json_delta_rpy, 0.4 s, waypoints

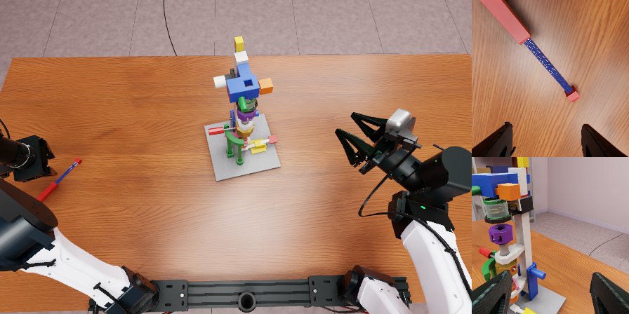R 325 -207 295, 73 69 0, 68 -73 -2, 53. L 327 521 97, 14 -5 -99, 95 28 12, 47. Camera 58 35 795, 37 -1 -93, -2 -100 1

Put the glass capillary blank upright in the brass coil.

{"left": {"position": {"x": -61.6, "y": 67.0, "z": -34.9}, "rotation": {"roll": 2.5, "pitch": 8.1, "yaw": 36.6}}}
